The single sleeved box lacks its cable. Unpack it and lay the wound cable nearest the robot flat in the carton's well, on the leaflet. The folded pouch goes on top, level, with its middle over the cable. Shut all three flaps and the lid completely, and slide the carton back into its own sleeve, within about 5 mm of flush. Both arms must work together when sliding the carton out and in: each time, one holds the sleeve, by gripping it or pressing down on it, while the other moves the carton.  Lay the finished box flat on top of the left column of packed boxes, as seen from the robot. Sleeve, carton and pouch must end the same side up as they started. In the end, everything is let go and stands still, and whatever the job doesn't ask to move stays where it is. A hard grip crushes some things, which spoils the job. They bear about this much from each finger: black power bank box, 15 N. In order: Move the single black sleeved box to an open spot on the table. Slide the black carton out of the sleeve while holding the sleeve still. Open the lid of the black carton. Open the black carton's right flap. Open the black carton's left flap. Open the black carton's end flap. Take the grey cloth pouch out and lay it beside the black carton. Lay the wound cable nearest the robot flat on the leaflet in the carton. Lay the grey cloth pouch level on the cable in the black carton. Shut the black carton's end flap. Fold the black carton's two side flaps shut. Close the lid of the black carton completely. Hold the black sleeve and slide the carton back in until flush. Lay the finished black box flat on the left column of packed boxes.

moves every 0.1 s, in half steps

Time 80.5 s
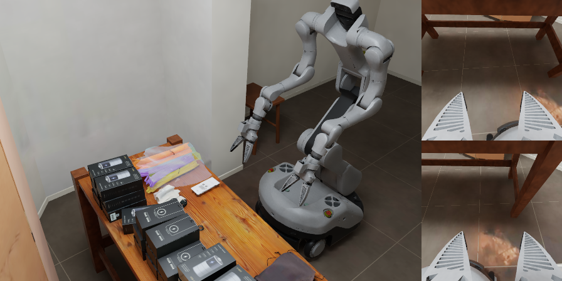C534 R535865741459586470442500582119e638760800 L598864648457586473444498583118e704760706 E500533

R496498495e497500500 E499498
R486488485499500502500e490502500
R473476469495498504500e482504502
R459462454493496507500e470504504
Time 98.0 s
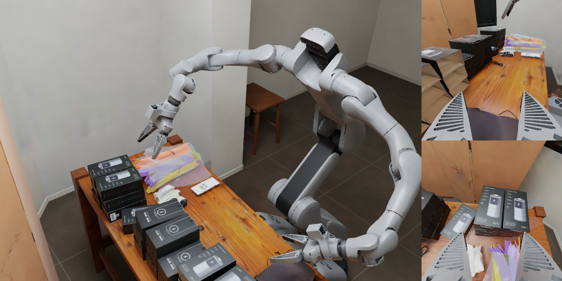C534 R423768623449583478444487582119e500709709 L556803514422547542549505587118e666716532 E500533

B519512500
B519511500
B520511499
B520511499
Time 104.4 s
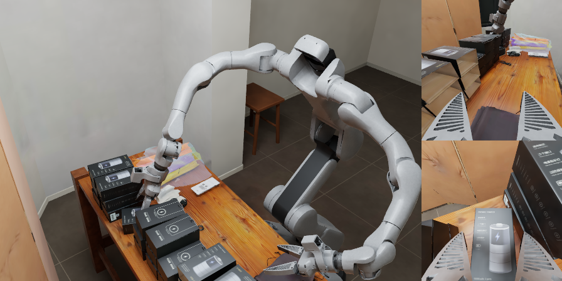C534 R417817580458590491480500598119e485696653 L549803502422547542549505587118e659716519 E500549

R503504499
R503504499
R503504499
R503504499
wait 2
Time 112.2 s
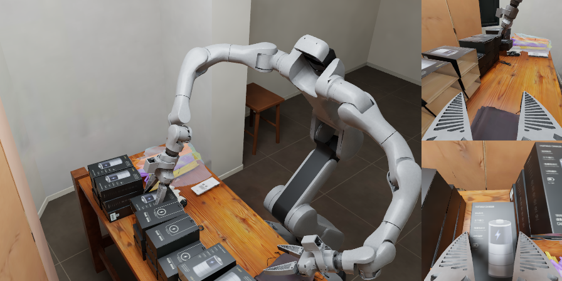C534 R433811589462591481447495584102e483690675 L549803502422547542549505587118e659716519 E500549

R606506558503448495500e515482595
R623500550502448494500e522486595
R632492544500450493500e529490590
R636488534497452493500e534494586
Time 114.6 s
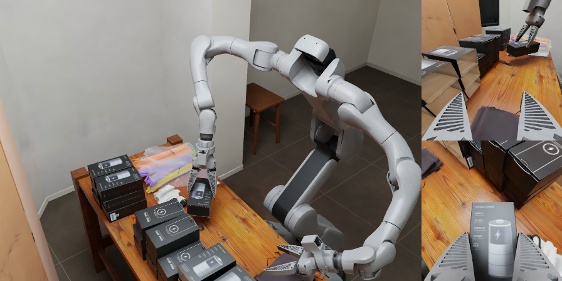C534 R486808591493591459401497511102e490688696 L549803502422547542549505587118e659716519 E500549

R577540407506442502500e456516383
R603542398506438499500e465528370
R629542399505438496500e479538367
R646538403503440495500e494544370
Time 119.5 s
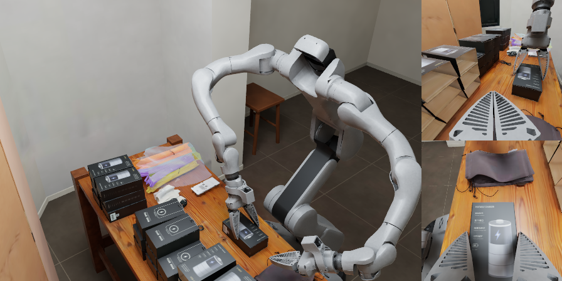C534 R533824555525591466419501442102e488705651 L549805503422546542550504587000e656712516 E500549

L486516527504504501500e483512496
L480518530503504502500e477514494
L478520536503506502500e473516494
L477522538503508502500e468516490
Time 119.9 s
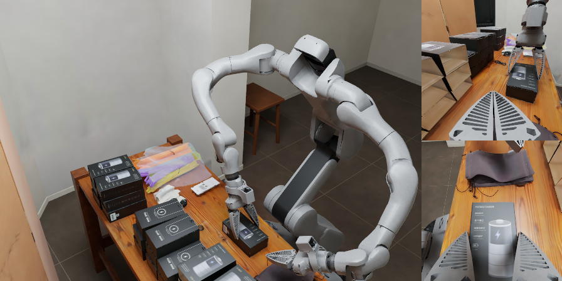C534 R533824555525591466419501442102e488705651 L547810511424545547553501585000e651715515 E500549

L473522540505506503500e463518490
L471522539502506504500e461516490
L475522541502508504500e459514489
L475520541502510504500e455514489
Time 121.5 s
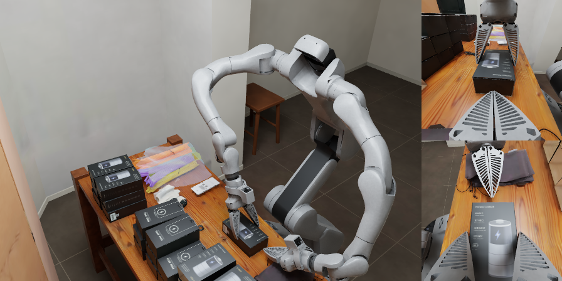C534 R533824555525591466419501442102e488705651 L549829534441550564573500568000e623718509 E500549

L502498494e488496497
L496496495499502502500e491498499
L497498498e496500499
hold
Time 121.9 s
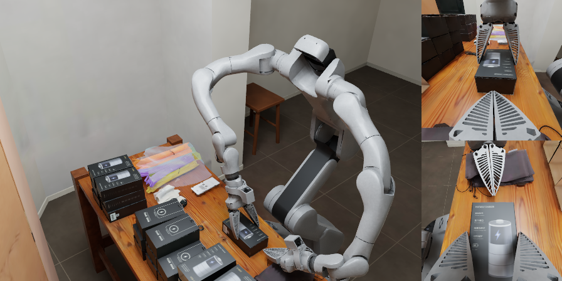C534 R533824555525591466419501442102e488705651 L549828532441550563574501568000e622718508 E500549

L504502505
L504502505
L504502505
L502502504
hold
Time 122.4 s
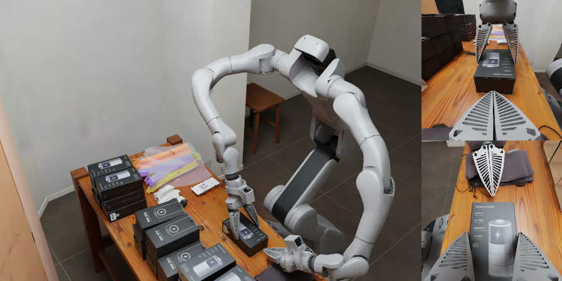C534 R533824555525591466419501442102e488705651 L549828533441550564574501567000e622718509 E500549

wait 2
L494508508
L490516515
L489522519
L489524519
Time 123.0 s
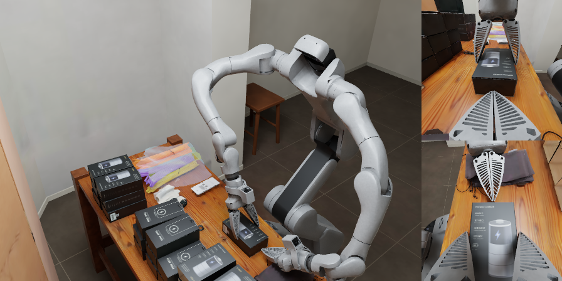C534 R533824555525591466419501442102e488705651 L547831536441550564574501567000e620720509 E500549

L492520516
L489512519
L487506523
L483500525
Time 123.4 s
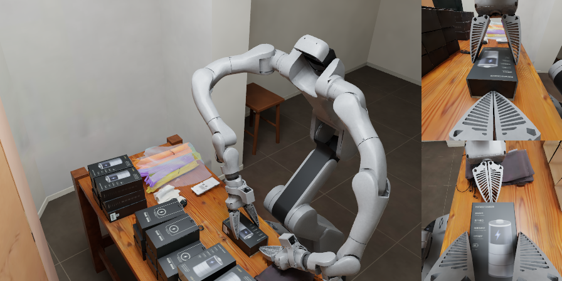C534 R533824555525591466419501442102e488705651 L545833540441550564574501567000e619721510 E500549

L481500521
L481500521
L480500523
L480500523
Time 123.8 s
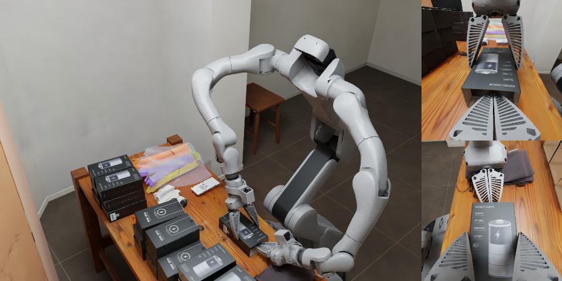C534 R533824555525591466419501442102e488705651 L541833545441550564574501567000e619719509 E500549

L481500521
L487500513
L492500509
L502496494
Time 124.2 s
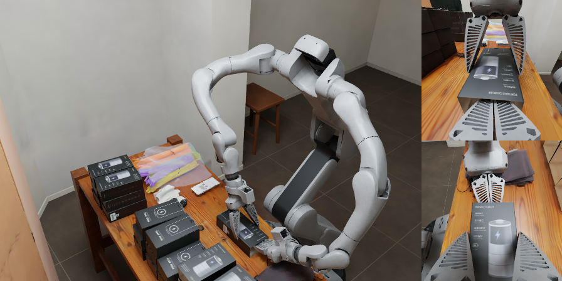C534 R533824555525591466419501442102e488705651 L539833548441550564574501567000e619718509 E500549

L511492483
L516488477
R500498500 L514486473
L510488475
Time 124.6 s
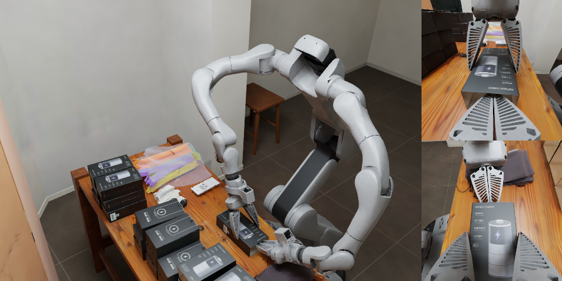C534 R533824555525591466419501442102e488705651 L542831544442550564574500567000e621717508 E500549

R500498500499500502514 L510488475
R500498500499500502507 L512486475
L513486470
L511486469
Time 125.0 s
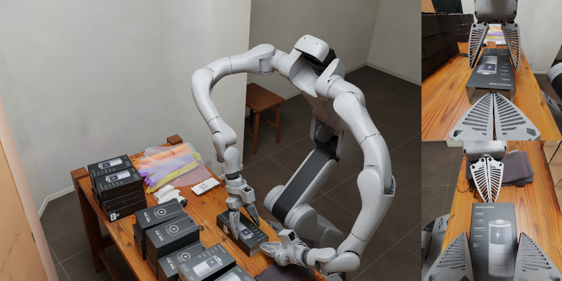C534 R533824555525591466419500442109e488705651 L545829540442550564574500567000e622715507 E500549

L508488474
R496492507 L504480483497500501530
R492484512 L502472487497500501530
R487482515 L501470488500500500521
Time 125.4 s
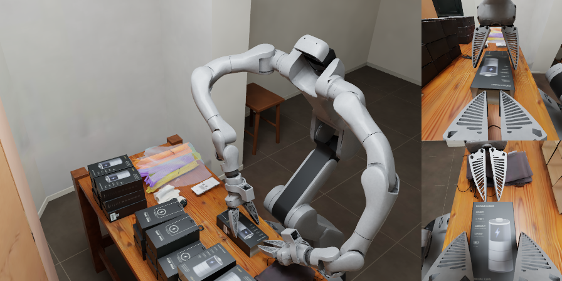C534 R532822556525591466419500442109e487703653 L546824538442550564574501567027e625712506 E500549

R487480515 L503472488
R489480517 L504470491
R492488512 L503480492
R489496517505500503500 L500490500493502496521
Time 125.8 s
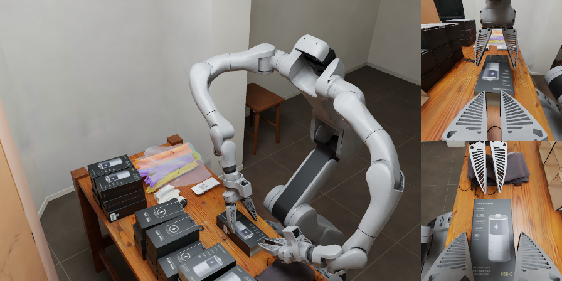C534 R530819559524591466419500442109e486701655 L547820537442551564575501567033e628707505 E500549

R487500523510500507500 L497496508488504489521
R485500526512500508500 L486490503485504490512
R488498518508498506500 L487490498488504492500
R486498517508498506500 L490490500488504492522
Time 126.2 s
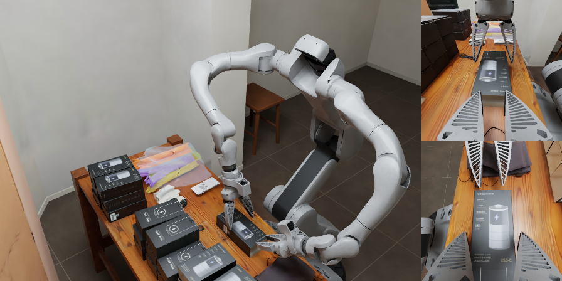C534 R527819563520594473419500442109e485698653 L546819539449559562577500564053e631699503 E500549

R485500522510500507500 L491492503487504491521
R483500525510500510500 L488490504487504491512
R486500517509500508500 L487490501488502492500
R488500518508498506500 L487490501487504494522
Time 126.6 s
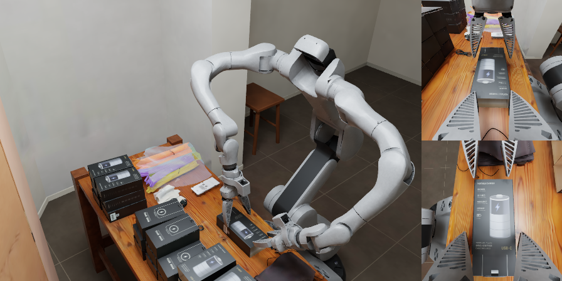C534 R524819568515597479419500441109e485696650 L546818541455567558579500561073e634693503 E500549

R485498519510498507500 L487490501486504493521
R482498519510500507500 L484490502487504491512
R486500517507500507500 L486490500488504492500e493476496
R487500515507500507500 L487494505487502491510
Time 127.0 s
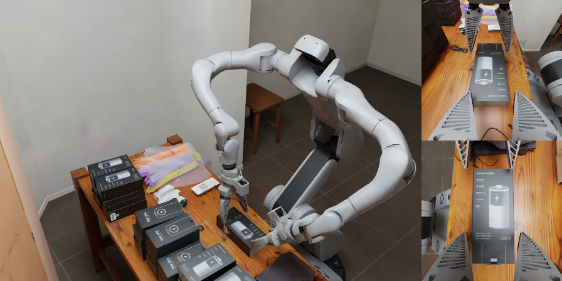C534 R520819572510598486419500441109e486695647 L545818542462575554581499559090e634689502 E500549

R490500515508500506500 L475492505483502493509
R489500512507500504500 L480496508484502492505
R490500508505500503500 L486500507484500492500
R493500507505500503500 L484498506486500493510
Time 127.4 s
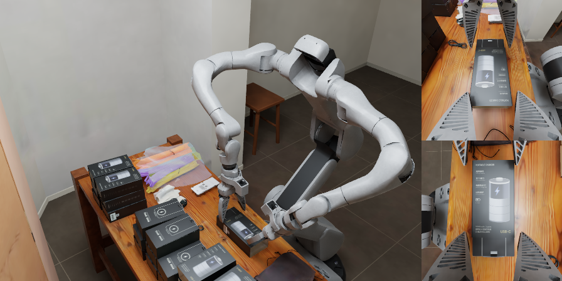C534 R518820575507599490419500441109e486694645 L543818544467582546581499559098e632687501 E500549

R493500510505500503500 L486498507487500494510
R494500508505500503500 L485498504487500494506
R493500507505500503500 L487498505489502495500
R494500505 L486496503491502496500
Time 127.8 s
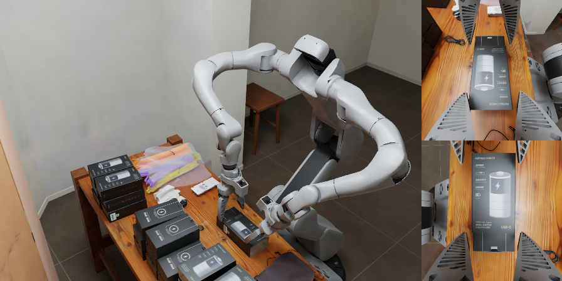C534 R517820577505600493419500441109e487693643 L541819546472587540581499559104e629686501 E500549

R495500504502500504500 L486498503491500496500
R497500505 L487498501491500499500e476486496
R498500506503500502500 L491496503494500498509e476486496
R499500504 L481488497493500500509
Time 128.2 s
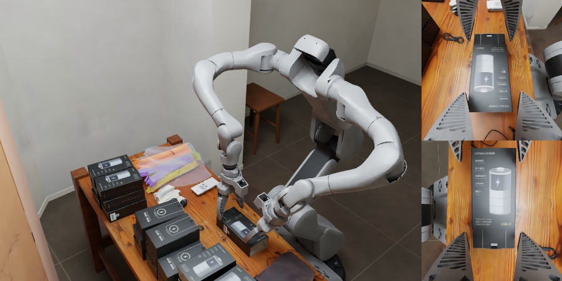C534 R516820578503600495419500441109e487693642 L541819547474589536581499559110e625685500 E500549

R499500502 L486494500494500498506
R496500502502500501500 L492498502494500498500
R496500502e502488487 L490498500494500498500
R498500503503500502500e502486487 L492496502494500498500
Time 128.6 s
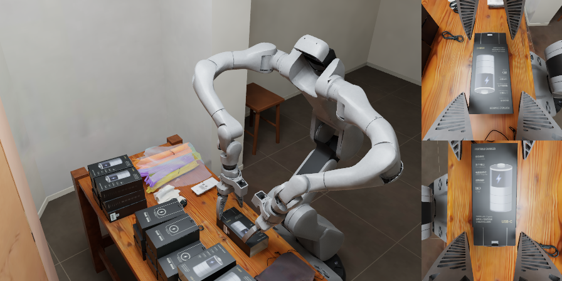C534 R515820580502600497419500441109e487692642 L540819548476591533581499559112e622684500 E500549

R497498498 L490496500494500498500
R497500501 L492498502494500498500
R498500503502500501500 L492498502494502498500
R497500505 L491496503494502498500
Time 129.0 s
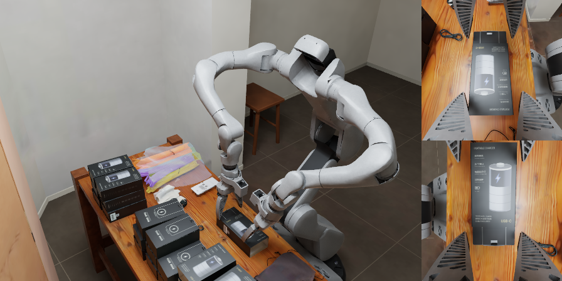C534 R515820580501600498419500441109e488691640 L539819548478593530581500559112e619684500 E500549

R497500505503500502500 L489496502494500498500
R497502505e503490488 L490496500494500498500
R498502503 L493498500e476490500
R499498494 L493496500e483490500
